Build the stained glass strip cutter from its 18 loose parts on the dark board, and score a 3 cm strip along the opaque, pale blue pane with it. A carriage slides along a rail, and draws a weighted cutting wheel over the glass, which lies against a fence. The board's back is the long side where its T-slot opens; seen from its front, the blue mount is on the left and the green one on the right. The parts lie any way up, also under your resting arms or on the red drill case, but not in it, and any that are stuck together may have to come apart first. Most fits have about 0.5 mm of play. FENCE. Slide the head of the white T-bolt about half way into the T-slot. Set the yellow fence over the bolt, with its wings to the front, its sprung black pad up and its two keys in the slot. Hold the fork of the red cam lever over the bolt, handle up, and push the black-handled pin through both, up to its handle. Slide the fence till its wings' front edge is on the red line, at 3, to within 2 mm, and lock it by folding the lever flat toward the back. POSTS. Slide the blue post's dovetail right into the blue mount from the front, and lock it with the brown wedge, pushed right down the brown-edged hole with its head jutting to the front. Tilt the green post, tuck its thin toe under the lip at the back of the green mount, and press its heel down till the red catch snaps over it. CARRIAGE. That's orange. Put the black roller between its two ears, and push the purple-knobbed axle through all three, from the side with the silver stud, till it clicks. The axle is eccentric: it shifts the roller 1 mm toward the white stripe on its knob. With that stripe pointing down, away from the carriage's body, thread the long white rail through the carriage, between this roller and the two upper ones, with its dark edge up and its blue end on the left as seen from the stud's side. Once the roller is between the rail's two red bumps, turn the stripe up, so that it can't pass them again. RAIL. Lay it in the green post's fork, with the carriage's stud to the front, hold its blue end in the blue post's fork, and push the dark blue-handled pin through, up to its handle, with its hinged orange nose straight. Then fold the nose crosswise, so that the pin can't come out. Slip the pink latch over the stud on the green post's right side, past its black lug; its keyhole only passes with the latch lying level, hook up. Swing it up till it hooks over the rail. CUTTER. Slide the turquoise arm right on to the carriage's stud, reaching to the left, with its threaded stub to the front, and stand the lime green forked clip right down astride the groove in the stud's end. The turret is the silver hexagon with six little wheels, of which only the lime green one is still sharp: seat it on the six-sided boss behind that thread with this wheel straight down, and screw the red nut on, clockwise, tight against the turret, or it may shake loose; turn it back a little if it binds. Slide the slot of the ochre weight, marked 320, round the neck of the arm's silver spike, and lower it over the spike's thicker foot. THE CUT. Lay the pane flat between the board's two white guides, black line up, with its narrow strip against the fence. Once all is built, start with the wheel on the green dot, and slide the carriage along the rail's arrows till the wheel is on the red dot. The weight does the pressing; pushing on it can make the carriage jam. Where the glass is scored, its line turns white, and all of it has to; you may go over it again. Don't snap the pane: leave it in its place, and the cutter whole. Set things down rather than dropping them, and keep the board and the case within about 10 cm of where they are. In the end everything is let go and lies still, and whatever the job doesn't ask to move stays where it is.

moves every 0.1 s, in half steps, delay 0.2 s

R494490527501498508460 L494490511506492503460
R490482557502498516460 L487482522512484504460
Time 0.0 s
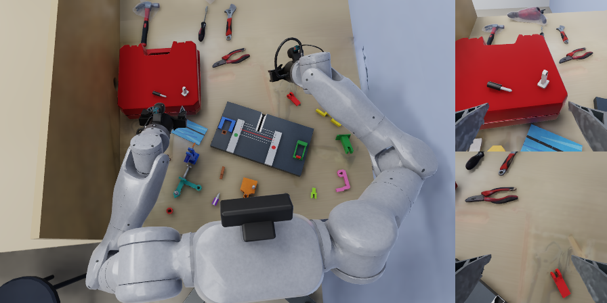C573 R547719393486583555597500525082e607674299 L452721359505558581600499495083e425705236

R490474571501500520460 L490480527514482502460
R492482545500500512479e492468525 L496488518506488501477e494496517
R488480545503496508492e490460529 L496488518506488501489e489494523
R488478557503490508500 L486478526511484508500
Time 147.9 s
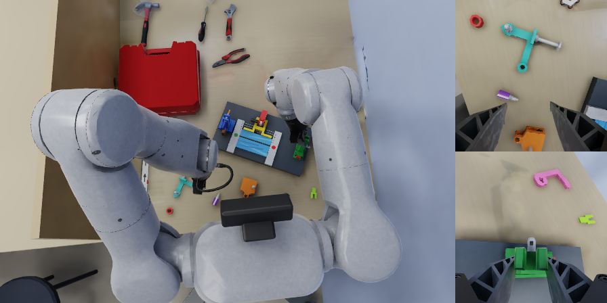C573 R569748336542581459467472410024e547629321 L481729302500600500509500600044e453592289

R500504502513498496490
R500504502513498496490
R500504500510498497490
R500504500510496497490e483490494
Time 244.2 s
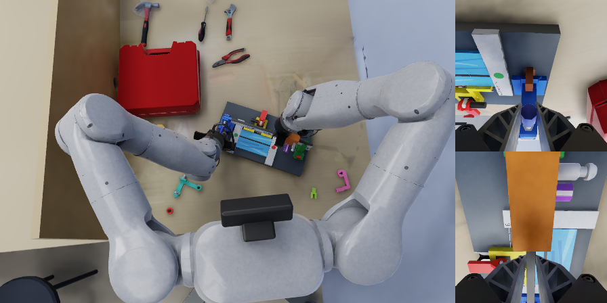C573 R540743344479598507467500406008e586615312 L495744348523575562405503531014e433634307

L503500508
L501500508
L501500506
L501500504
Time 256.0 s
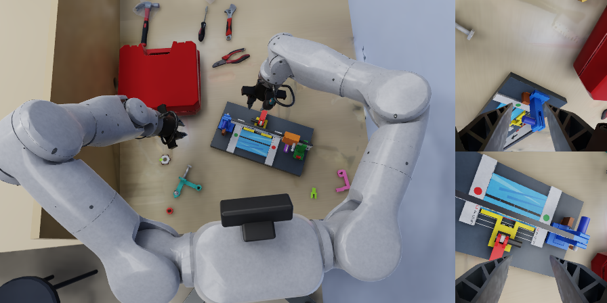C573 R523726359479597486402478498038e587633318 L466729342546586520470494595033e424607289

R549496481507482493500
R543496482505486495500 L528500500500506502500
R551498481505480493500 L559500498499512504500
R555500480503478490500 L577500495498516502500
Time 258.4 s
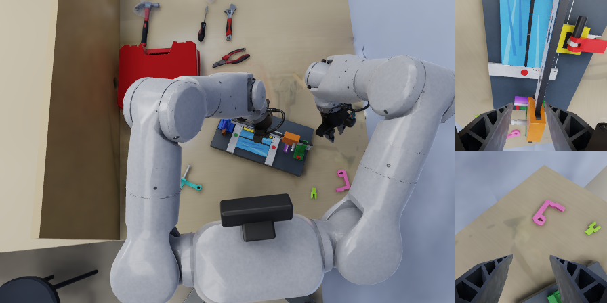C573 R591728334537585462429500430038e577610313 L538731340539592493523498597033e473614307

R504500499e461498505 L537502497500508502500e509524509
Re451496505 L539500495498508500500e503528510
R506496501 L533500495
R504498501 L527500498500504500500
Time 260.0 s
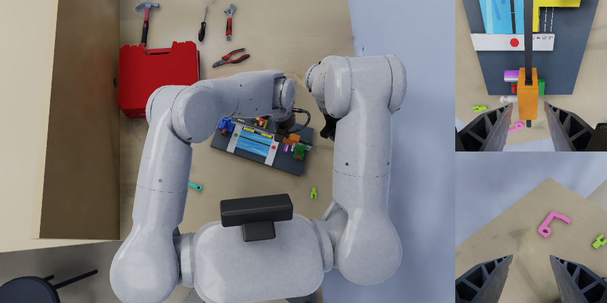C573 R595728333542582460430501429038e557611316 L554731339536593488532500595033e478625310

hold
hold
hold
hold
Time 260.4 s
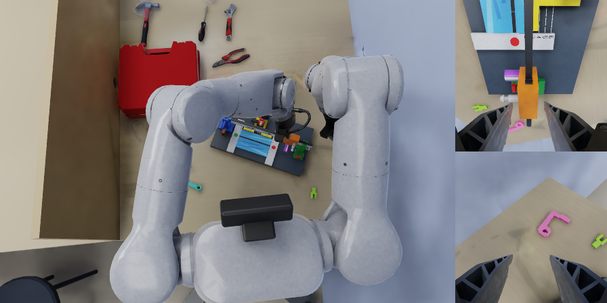C573 R595728333542582460430501429038e556612316 L554731339536593488532500595033e478625310

L504510499
L506518499
L507520497
L502514498
L502512498e489520507
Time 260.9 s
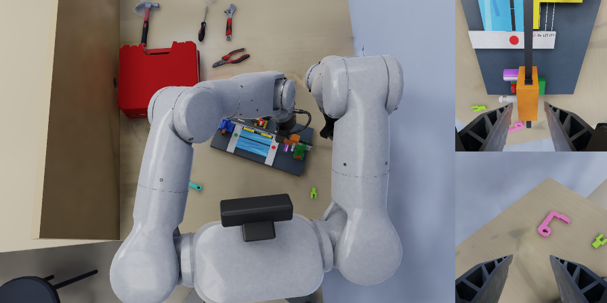C573 R595728333542582460430501429038e556612316 L555733338536593488532500595033e479627310

L502512498e487524508
L508512497
L508512499500502498500
L506512499
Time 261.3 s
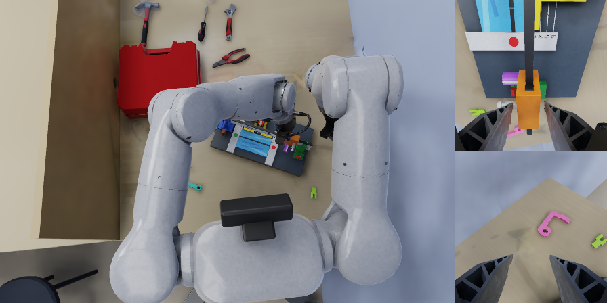C573 R595728333542582460430501429038e556612316 L555735338535593488532500595033e478630311

L502508498500500500467
L498504500500500502467e489514505
L498502500500500502478e487512504
L500502500500498498478
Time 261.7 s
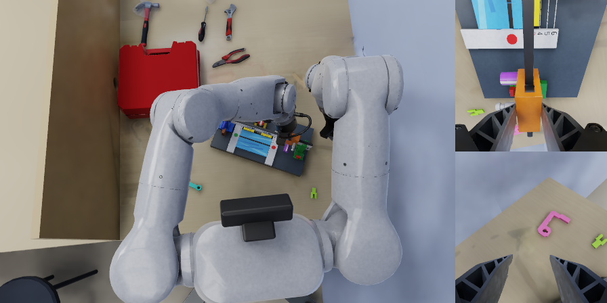C573 R595728333542582460430501429038e556612316 L556737338536593488533500594022e478632312

L500502500500500500478
hold
hold
hold
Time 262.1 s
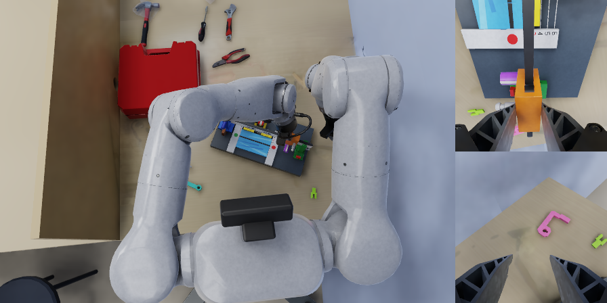C573 R595728333542582460430501429038e556612316 L556737338536593487533500594022e477633312

hold
L481502507
L464502513
L455502516502498500490
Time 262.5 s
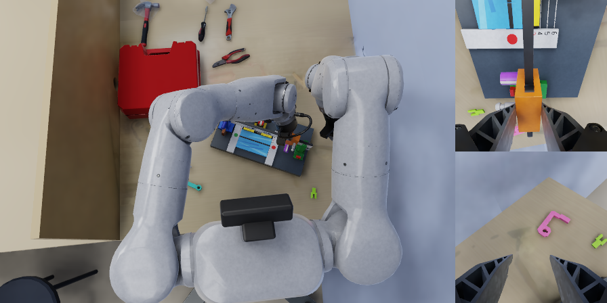C573 R595728333542582460430501429038e556612316 L556737338536592487534500594022e476633312

Re476504499 L453502516
R506516489499486496500e458512500 L453502516
R515530478496468487500 L453502518
R511540463494464487500 L453502518
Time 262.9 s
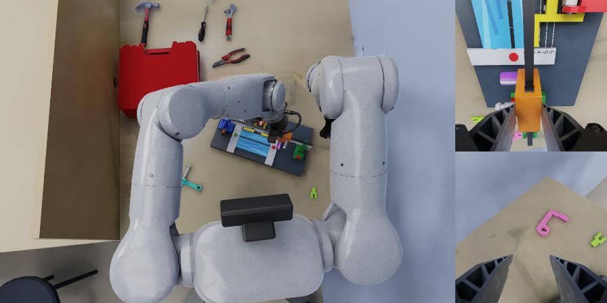C573 R595729333542582461431501428038e553612316 L548737340537592488533499594022e471632313

R509542463494464487500 L453502518502500500490
R510542461492464487500 L453502518
R509544463491464489500 L453502518
R509544463491464489500 L453502518
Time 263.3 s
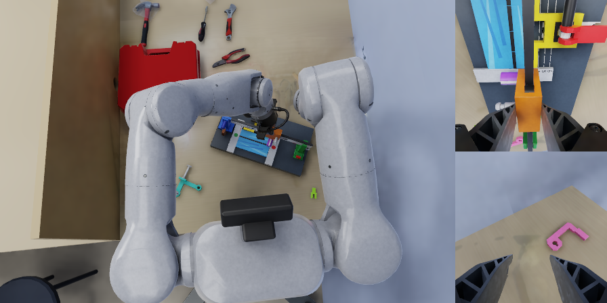C573 R598736328559576472452506413038e545617317 L540737343537592488533498594022e466630313

R510542461492464487500 L451502517
R510542461492464487500e492546513 L451502517
R510544461492464487500e502552514 L453502518502500502490
R510544459493470491500 L457502516
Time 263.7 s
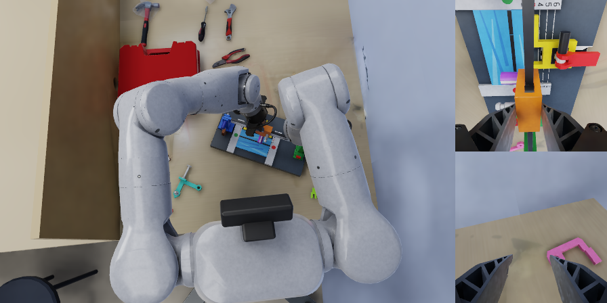C573 R601744323572568488478506403038e539625318 L532737346537592489533498594022e461629313

R510536461493474493500 L462502513
R506528469493478493500 L468500512
R505516480497490495500e507526505 L479500507e498490498
R506512485497492495500e513522506 L490502503e504490499
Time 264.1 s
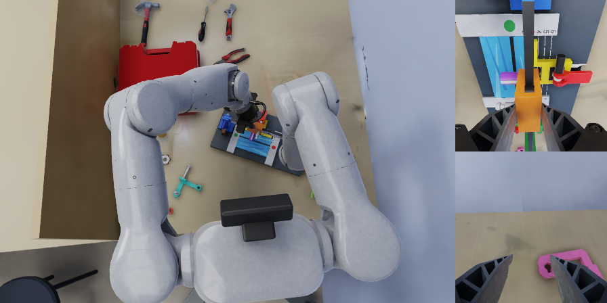C573 R603751318578563502500503400038e538635320 L525737349537592489534498594022e457628312

R506514485498490498500 L498502502
R504516482496490497500
R504512482497492495500
R506510489499492496500
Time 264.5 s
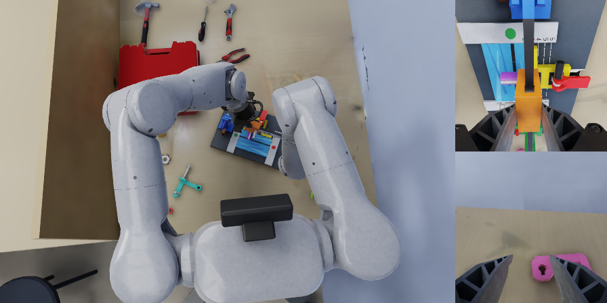C573 R604754316579560508509502400038e539640320 L523737349536592489533498594022e457628312

R506510489499492496500e504522503
R506510489499492496500e506522503
R502510488
R501504492
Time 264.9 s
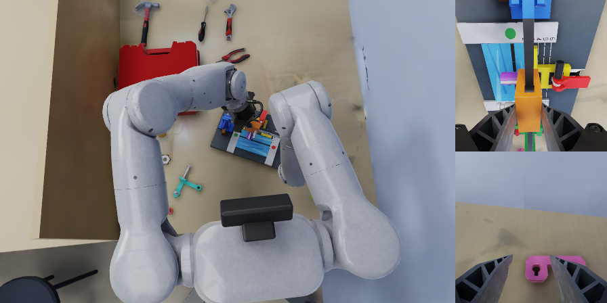C573 R605756314581558513516501401038e538644320 L523737349536593489533498594022e457628312

hold
hold
hold
hold
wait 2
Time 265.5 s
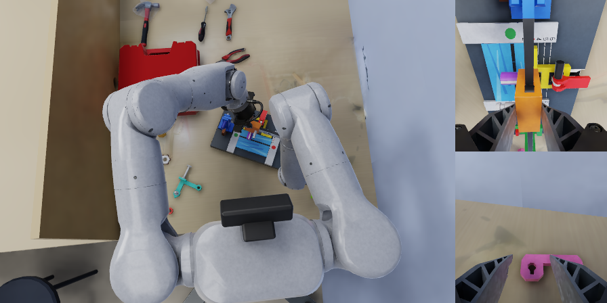C573 R605756313581558514517500401038e538645321 L523737349536593489533498594022e457628312

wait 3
R502512500 L498500502502500500514
R502524500 L498500502502500500512
R502532500 L492484503500500500510
R504532501 L487466504
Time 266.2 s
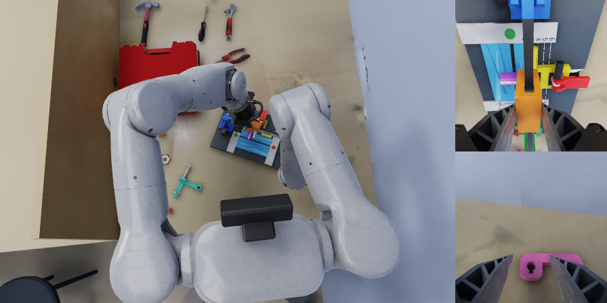C573 R605758313581558513516500401038e538647321 L523737349536593490533497594028e457627312

R504520501500500500462 L487456506
R502506498500500500462 L489454505
R500500500500500500475 L469476494502496502513
R500502500500500500475 L446498484503492507513
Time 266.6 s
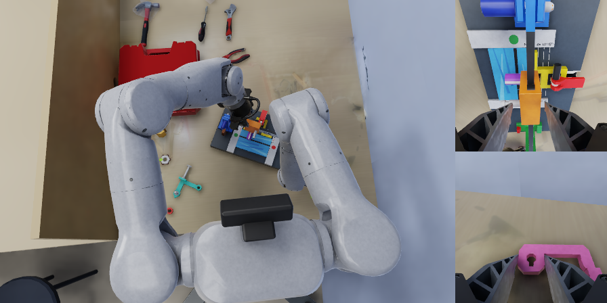C573 R605763313581558513516500401026e539651321 L520732350536593489533498594033e455624311

R500502500500500500475 L433512476501492508508
L434512479501492508500e480474485
L432516478501490510500e484474486
L434516479501492510500
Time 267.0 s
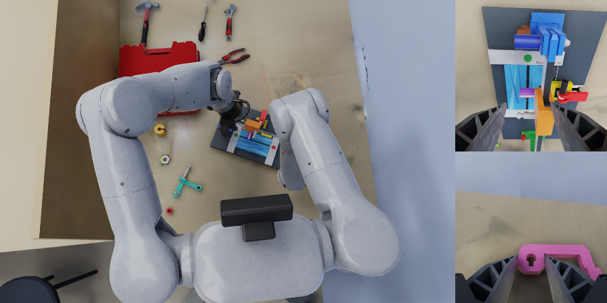C573 R605763313581558513516500401026e539651321 L509732347532594492529498596045e449619308

L434518479501492508500
L434518479501490508500
L436518479499490508500
L438520479501492508500
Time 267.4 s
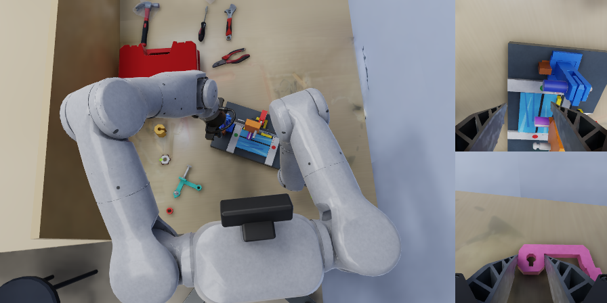C573 R605763313581558513516500401026e539651321 L496736343526596495523499597045e445615305

L434522479501492508500e489488490
L437520477501492508500e491488491
L436520479501492510500
L437522477501490508500
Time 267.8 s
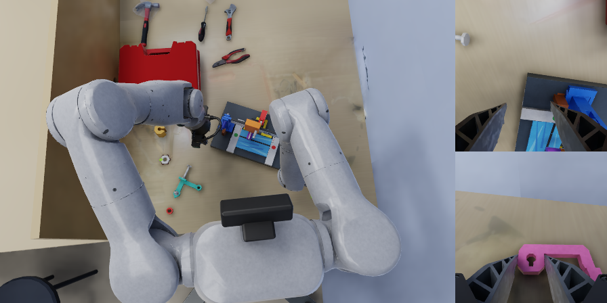C573 R605763313581558513516500401026e539651321 L482741339520598497516500599045e441614303

L438522479501490508500
L437522477499492508500
L436522479501492508500
L438524479501490508500
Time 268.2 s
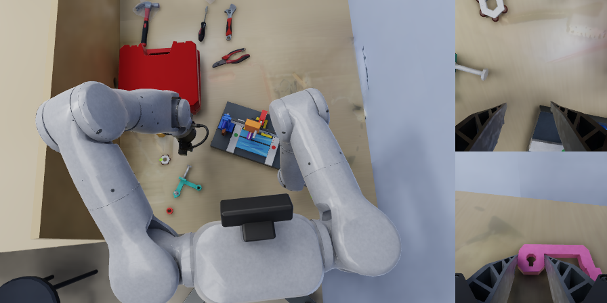C573 R605763313581558513516500401026e539651321 L469745335514599498510500599045e438614302

L441526475501492508500e496502499
L439526475501492508500e498504502
L443524476499492508500
L466516485499494504500
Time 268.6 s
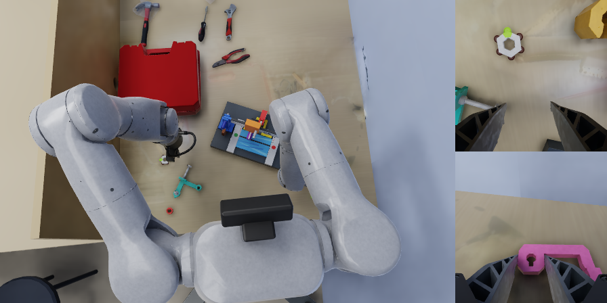C573 R605763313581558513516500401026e539651321 L456750331507600500504499600045e435615301

L473514488499496504500
L473514490
L473516490500496502500
L479512493
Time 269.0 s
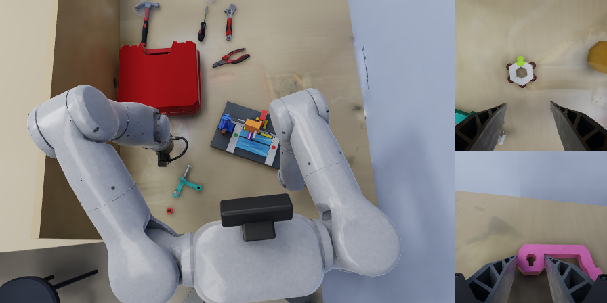C573 R605763313581558513516500401026e539651321 L448754328503600500500500600045e434616301

L485510494500496502500
L486508496
L490506497502498502500
L490506497
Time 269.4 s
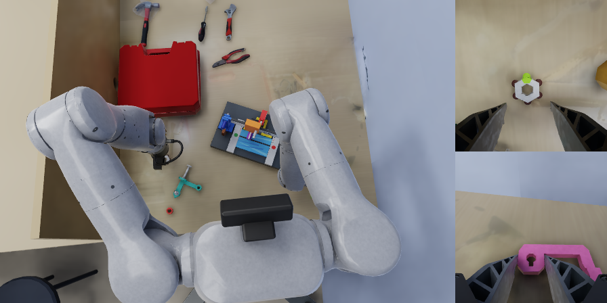C573 R605763313581558513516500401026e539651321 L444756327502600500498500600045e432618301

L493506493
L491506495500498500500
L494504497
hold
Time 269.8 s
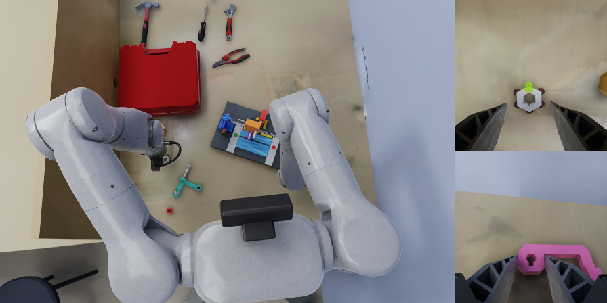C573 R605763313581558513516500401026e539651321 L441758326500600501497499600045e432618301

hold
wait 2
R500470500
R500440500
R489452509502504514490
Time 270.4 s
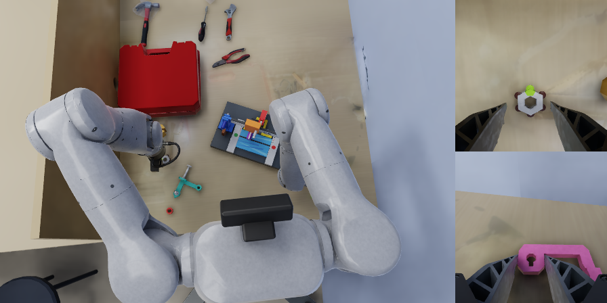C573 R605762313581558513516500401026e539650321 L441758326500600501497499600045e431619301

R476480515504506531490
R478488515505510535490
R478486513503512535490
R478488513503512535490
